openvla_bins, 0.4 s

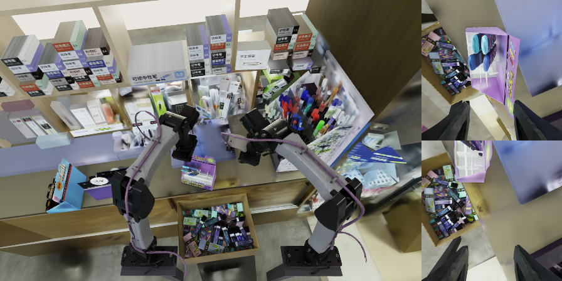R 121 59 875, -29 35 89, 28 -86 43, 40. L -89 60 923, 9 47 88, 27 -86 43, 39. Camera 1016, -3 -56 -83

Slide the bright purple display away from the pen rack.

163 132 115 129 137 124 114 157 125 136 130 130 126 112
